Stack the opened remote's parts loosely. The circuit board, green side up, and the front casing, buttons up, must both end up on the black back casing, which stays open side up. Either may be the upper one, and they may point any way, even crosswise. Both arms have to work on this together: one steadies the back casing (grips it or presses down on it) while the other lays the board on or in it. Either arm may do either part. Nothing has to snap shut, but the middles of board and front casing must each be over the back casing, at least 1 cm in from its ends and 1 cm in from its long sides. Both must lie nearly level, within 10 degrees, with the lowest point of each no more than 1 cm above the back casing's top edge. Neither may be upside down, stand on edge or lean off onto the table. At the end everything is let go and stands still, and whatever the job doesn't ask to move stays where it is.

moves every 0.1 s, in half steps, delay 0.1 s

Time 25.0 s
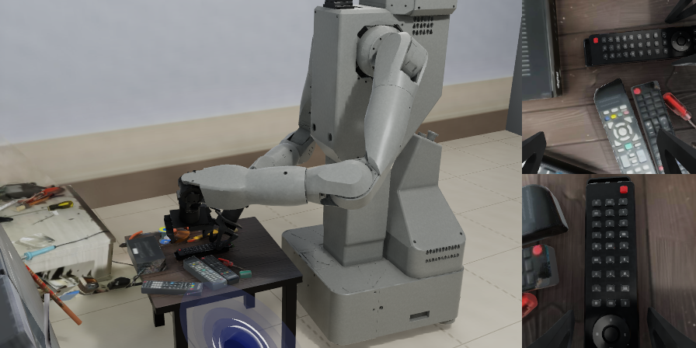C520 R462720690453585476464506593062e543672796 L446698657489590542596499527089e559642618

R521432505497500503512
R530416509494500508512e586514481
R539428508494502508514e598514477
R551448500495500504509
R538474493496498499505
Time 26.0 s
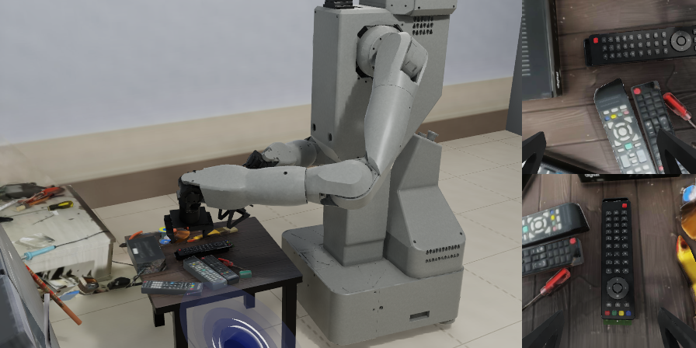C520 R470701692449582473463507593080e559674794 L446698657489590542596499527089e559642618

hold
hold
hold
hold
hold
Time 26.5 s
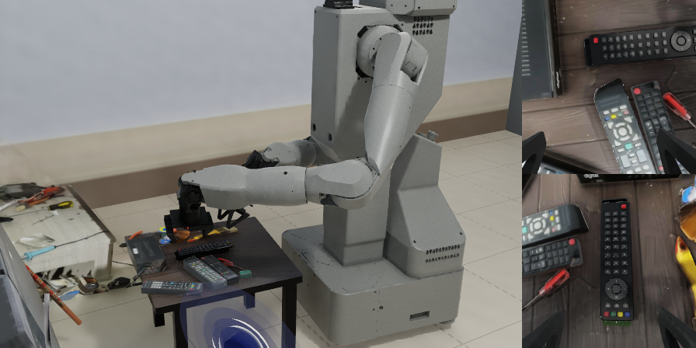C520 R470701692448581473463507593080e559674794 L446698657489590542596499527089e559642618

hold
hold
hold
hold
hold
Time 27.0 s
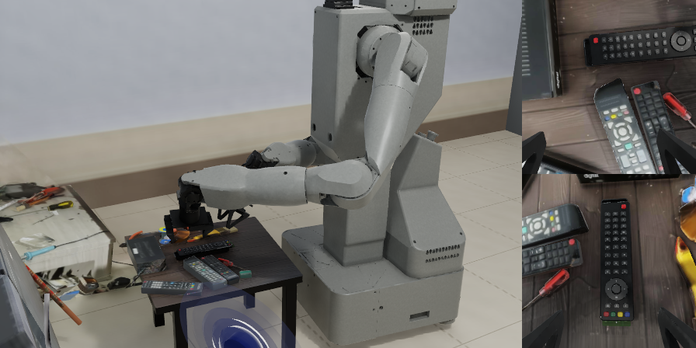C520 R470701692448581473463507593080e559674794 L446698657489590542596499527089e559642618

done
